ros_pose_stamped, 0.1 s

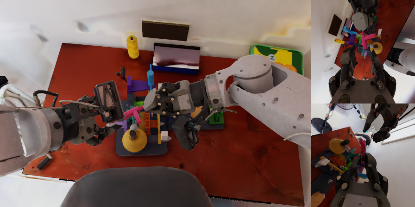R 369 -3 324, -11 94 -33, 48 34 81, 8. L 336 72 344, 40 -58 -71, -91 -30 -27, 40. Camera 167 -24 852, 37 0 -93, 0 -100 0
right_pose: {position: {x: 0.3691, y: -0.0032, z: 0.3236}, orientation: {x: -0.173, y: -0.797, z: -0.549, w: 0.186}}
right_gripper: {position: 0.0085}
left_pose: {position: {x: 0.3360, y: 0.0722, z: 0.3436}, orientation: {x: 0.719, y: -0.581, z: 0.366, w: 0.105}}
left_gripper: {position: 0.0398}

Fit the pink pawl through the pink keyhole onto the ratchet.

right_pose: {position: {x: 0.3735, y: -0.0076, z: 0.3193}, orientation: {x: -0.230, y: -0.773, z: -0.539, w: 0.242}}
right_gripper: {position: 0.0000}
left_pose: {position: {x: 0.3377, y: 0.0733, z: 0.3411}, orientation: {x: 0.679, y: -0.589, z: 0.423, w: 0.113}}
left_gripper: {position: 0.0403}
